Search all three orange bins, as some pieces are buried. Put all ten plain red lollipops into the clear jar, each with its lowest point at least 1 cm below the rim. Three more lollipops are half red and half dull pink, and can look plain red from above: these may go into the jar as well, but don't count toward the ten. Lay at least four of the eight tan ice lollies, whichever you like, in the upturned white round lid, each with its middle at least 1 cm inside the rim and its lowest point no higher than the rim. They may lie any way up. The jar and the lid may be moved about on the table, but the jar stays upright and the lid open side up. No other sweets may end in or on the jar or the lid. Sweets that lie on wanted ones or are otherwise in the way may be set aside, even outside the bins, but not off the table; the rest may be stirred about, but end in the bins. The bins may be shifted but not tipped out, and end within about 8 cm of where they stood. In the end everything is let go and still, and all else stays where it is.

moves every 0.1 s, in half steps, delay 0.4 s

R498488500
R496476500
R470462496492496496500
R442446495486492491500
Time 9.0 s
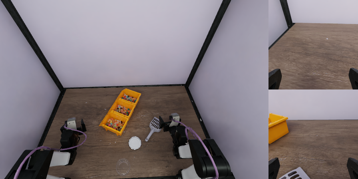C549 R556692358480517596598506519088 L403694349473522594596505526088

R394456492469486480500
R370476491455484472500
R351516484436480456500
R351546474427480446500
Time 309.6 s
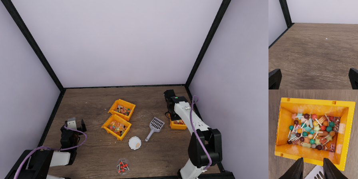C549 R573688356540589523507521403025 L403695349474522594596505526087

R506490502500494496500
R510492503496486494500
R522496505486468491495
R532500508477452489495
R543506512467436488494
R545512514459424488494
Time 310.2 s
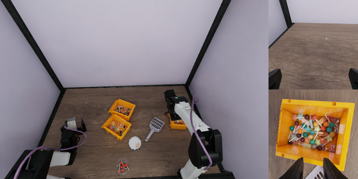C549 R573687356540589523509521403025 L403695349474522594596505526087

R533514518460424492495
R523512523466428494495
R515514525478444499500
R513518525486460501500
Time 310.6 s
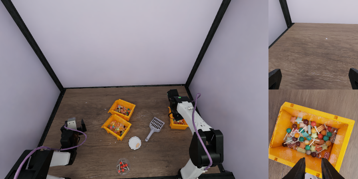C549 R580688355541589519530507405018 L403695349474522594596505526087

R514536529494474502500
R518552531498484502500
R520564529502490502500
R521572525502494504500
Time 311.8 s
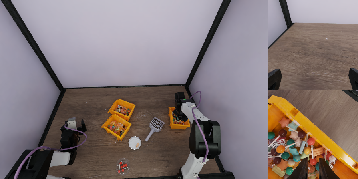C549 R589703360538591517559490420014 L403695349474522594596505526087

R498512504
R498512504
R498512504
R498512504
R498512504
R498510502
R498506500
hold
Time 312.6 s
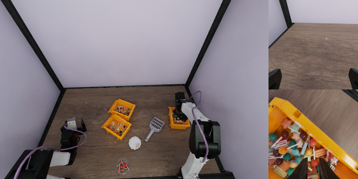C549 R589703361537591517559491420014 L403695349474522594596505526087

hold
hold
hold
R506508502502506498500
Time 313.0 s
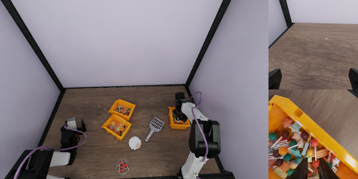C549 R589704361536592517560491420014 L403695349474522594596505526087

R512512505506512496500
R516516505506516494500
R520516505508518492500
R522512505509520490500
R522512505509518490500
R520512503507514490500
R516510503504510492500
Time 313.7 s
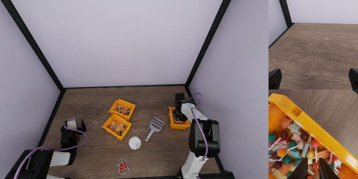C549 R589707361536592517558492419013 L403695349474522594596505526087

R514504501502508492500
R514498503502508492500
R514496501502508492500
R514494501502508492500
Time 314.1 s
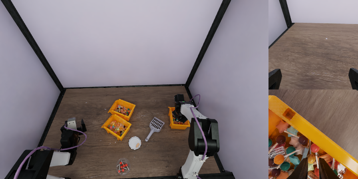C549 R590709361538591518555493417013 L403695349474522594596505526087

R514494501502508492500
R514494501502508494500
R512494501502508494500
R512494501502508494500
R512494501502508494500
R512494501502508494500
R512494501502506494500
R512494501502506494500
R512494501502506494500
R510494501502506494500
R510494501502506494500
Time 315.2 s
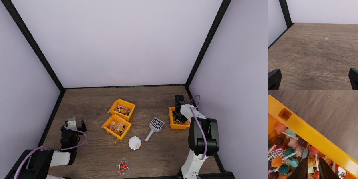C549 R591710362539591518554494416013 L403695349474522594596505526087

R510496501502506494500
R508496500502506494500
R508496500500506494500
R508496498500506494500
R508496498500504494500
R508494498500504494500
R508494498500504494500
R506496498500504494500
R506494500500504496500
R506494500500504496500
R506502500500504496500
R506510500500504496500
R506518498500504496500
R506524498
R504524496498504498500
R504520496498504498500
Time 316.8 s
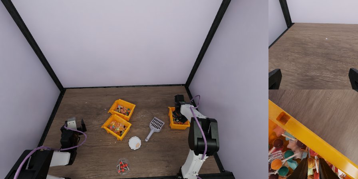C549 R591710362539590518553493415013 L404695349474522594596505526087

R502516496496504500500
R500520492494502502500
R501518490492502502500
R499518488492502502500
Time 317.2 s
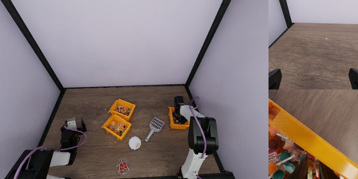C549 R591713362539590517553493415013 L404695349474522594596505526087

R499516488492502502500
R499508490494502502500
R497504490
R497504490
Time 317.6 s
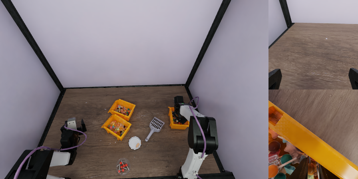C549 R591715362539590517553493415013 L404695349474522594596505526087

R497504490
R497504490
R497504490
R497504490
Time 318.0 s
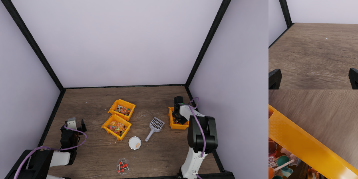C549 R592715362539590516553492415013 L404695349474522594596505526087

R496504492
R498504494
R498502496
R498502496
R498502496
R498502496
R498502498
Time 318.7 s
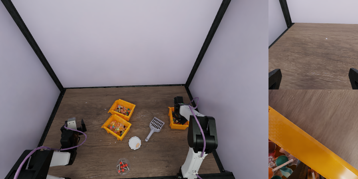C549 R591715361539591515552492415013 L404695349474522594596505526087

R498502498
R498502498
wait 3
R502502500
R504502502
R504502502
R504502502
R504502504500500500495
R504502504502500500495
R504500504502500500495
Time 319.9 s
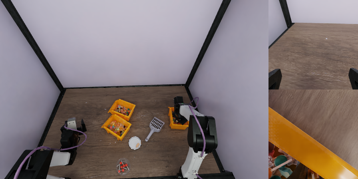C549 R591715361539591514552491415013 L404695349474522594596505526087

R504500502502500500495
R504502502502500500495
R504500502502500500507
R504502502
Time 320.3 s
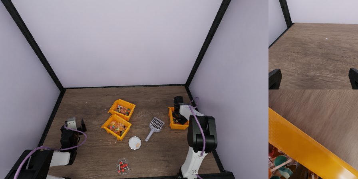C549 R591715361539591514552491415012 L404695349474522594596505526087

hold
hold
hold
hold
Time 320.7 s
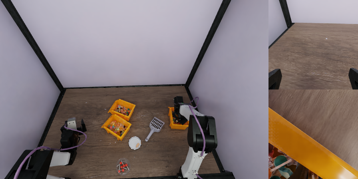C549 R592715361539591514552491415012 L404695349474522594596505526087

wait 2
R502494500
R500486500
R496466502504500498500
R494448504506500496500
R488418505508500496500
R480388507512500495500
R469360508516500495500
R461342510520500493500
R462356504516502493500
R468378494512502493500
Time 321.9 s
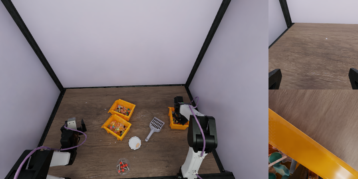C549 R591713358539592509551487415012 L404695349474522594596505526087

R483412489508504492500
R493436490508504492500
R498446498510504493500
R500448506514502493500
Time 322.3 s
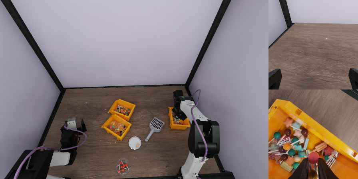C549 R585696360538591515553491415012 L404695349474522594596505526087

R499446514517502491500
R499448516519502491500
R499448518519502491500
R499448518519500491500
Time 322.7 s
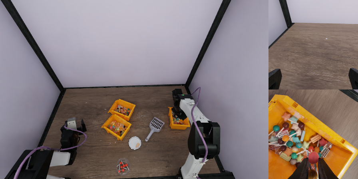C549 R584694357538592510552488415012 L404695349474522594596505526087

R501450518519500491500
R501450518519500491500
R501450518519500491500
R501450518519500491500
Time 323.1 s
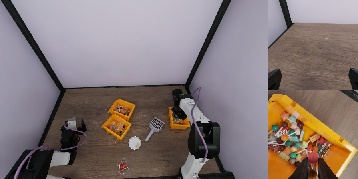C549 R584694357538592510551488415012 L404695349474522594596505526087

R501450518519500491500
R501450518519500491500
R501452518518500493500
R501464514514500495500
R501482510508502496500
R502498506
R500504506
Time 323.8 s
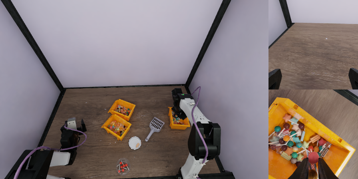C549 R584690358540590514552490415012 L404695349474522594596505526087

R500504506
R500504506
R500504506
R500504506
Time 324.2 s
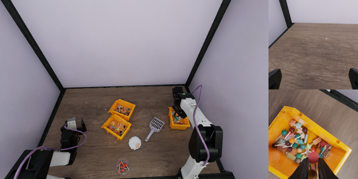C549 R584687358542589517551492414012 L404695349474522594596505526087

R500504506
R498504506
R498506504
R500506504
R500506502
R500506502
R500506502
R489508489496494504500
R475508477492486506500
R443512445483470513500
R415514409473456521500
R385518374464438528500
R368520355458426534500
R360528344456418536500
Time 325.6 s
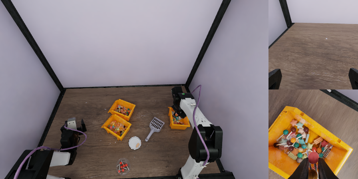C549 R582687358541589518553492416012 L404695349474522594596505526087

R359532340454414538500
R368540347456414538500
R378544353460416536500
R406560381466432530500
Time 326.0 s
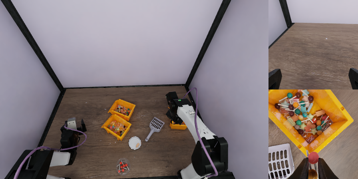C549 R565686342526595518577491437012 L404695349474522594596505526087

R427572404473446525500
R455590437479468517500
R472600464485480513500
R479598483491490512500
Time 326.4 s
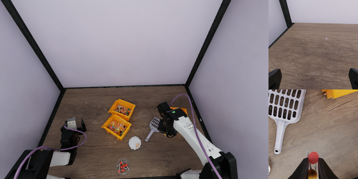C549 R547689323507599511596496473012 L404695349474522594596505526087

R482594493493492512500
R482582495493494510500
R484572493493494510500
R486554491493494510500
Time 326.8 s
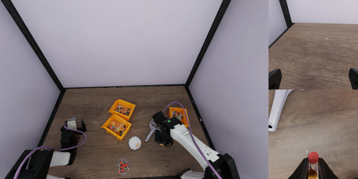C549 R544701316503600505599497484012 L404695349474522594596505526087

R487544487493494510500
R489532485492494508500
R491528481490494507500
R493524478490494507500
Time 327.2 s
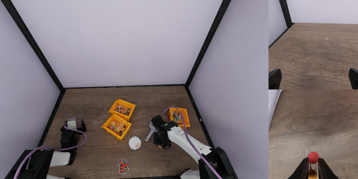C549 R543710317502600506599499484012 L404695349474522594596505526087

R495524476488494505500
R495524474488494505500
R495522474488494505500
R495522474488494505500
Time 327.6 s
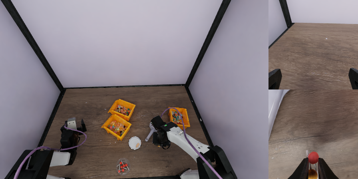C549 R542711318501600508599500484012 L404695349474522594596505526087

R496524472488494505500
R496522472488494505500
R496524472488494505500
R495522474488494505500
R495522474488494505500
R496522472488494505500
R496522472488494505500
R496522472488494505500
R495522474488494505500
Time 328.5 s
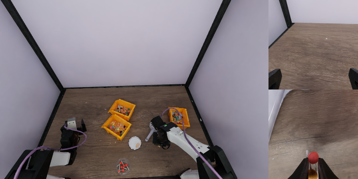C549 R542711318501600508599500484012 L404695349474522594596505526087

R495522474488494505500
R497518476488494503500
R497514482490496503500
R497514482490496503500
R497514482490496503500
R497514482490496503500
R497514482490496503500
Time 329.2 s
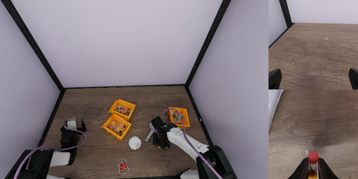C549 R542712317500600507599501485012 L404695349474522594596505526087

R497514482490496503500
R499514482490496503500
R499514484492498502500
R501510488
R500506492
R500504494
R500504494
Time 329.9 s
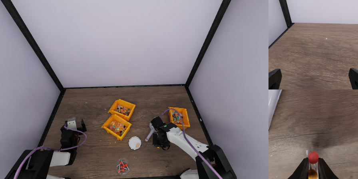C549 R542713316499600504599502487012 L404695349474522594596505526087

R500504494
R500504494496500500514
R500504494498500502512
R500504494498500500509
R502504494
R502502496
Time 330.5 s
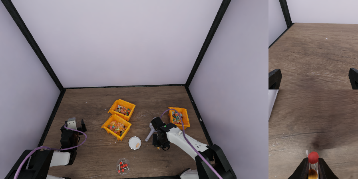C549 R542713316499600504599502487014 L404695349474522594596505526087

R502502496
R500502496
R502502496
R502502496
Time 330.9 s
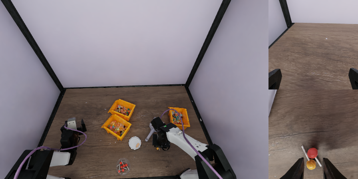C549 R542714315499600503599502487023 L404695349474522594596505526087

R502502496
R500502496
R502502496
R500502496
hold
R500490498
R500478498
R502450496502498502500
R500420494506496502500
R503386488524488505500
R505370478540480506500
R514374459552470503500
R525384451558466499500
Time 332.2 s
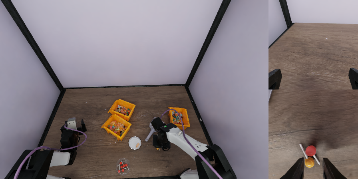C549 R542711314499600502599501487023 L404695349474522594596505526087

R528418457548472493500
R532450466537478488500
R529484482517490485500
R524500495507498484500
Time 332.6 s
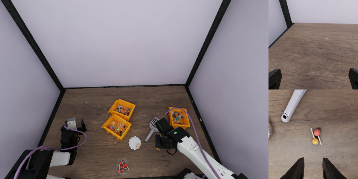C549 R541691310489596527599511502023 L404695349474522594596505526087

R520504503503502488500
R514504505503502490500
R512502505502500492500
R510502505502502492500
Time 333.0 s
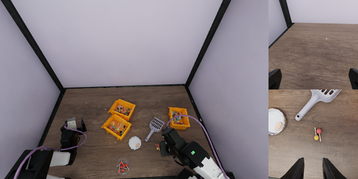C549 R543684305485590540599510513023 L404695349474522594596505526087

R510502505502502494500
R510502505502502494500
R510500505502502494500
R510500505502502494500
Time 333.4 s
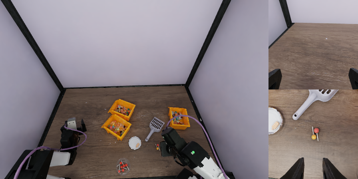C549 R544684305487591540599508513023 L404695349474522594596505526087

R510500505502502494500
R510500505504502494500
R508500504504502494500
R508500504
R506500504
R506500504
R506500504
R506500504
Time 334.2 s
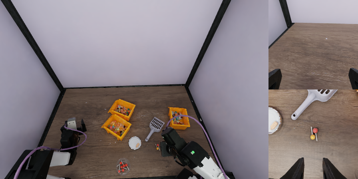C549 R544684305488591541599507513023 L404695349474522594596505526087

R506500504
R506500502
R506502502
R506500504
R506500502
R506500504
R506500504
R503504510494498496500
R501508518486496493500
R494518536467488486495
R483520551451482485495
R473512561445476487494
R471512556444474491500
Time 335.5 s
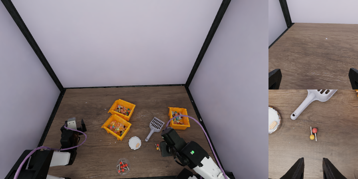C549 R545686306491592538599504513023 L404695349474522594596505526087

R476514533460476496500
R485508517474482501500
R492524502488488503500
R494538500494494504500
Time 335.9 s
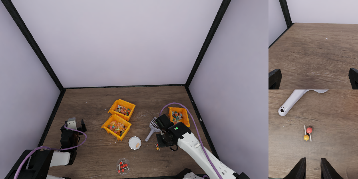C549 R543692315502600508598497519017 L404695349474522594596505526087

R496558502
R496578500
R494580506
R491574512504502506500
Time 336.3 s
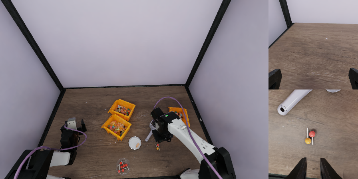C549 R542696317503600498596498527017 L404695349474522594596505526087

R489554517506502508500
R489540517508502508500
R489520515506502508500
R491510512504502506500
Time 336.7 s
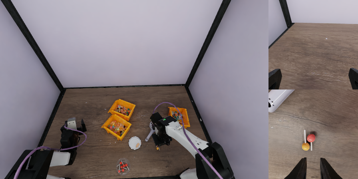C549 R543708315505600494596497527017 L404695349474522594596505526087

R494504508
R496502504
R496502502
hold
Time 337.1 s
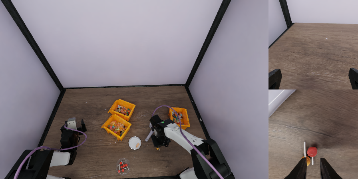C549 R542713316503600497596498527017 L404695349474522594596505526087

hold
R498500506
R498498508
R498498508
R495496510
R493494510
R493494510
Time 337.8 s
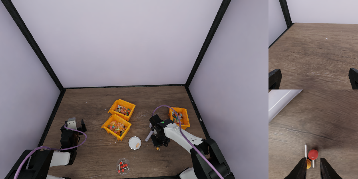C549 R542713317503600497596498527017 L404695349474522594596505526087

R495492510
R495492510
R493492510
R493492510
R493492510
R493492510
R493492510
R495492510
R495492510
R498494508
R498496506
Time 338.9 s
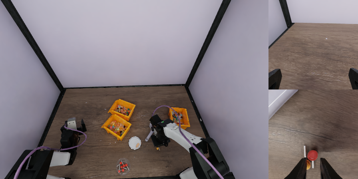C549 R542714316503600496596499527017 L404695349474522594596505526087

R498496504
R500496506
R500496506
R498496506
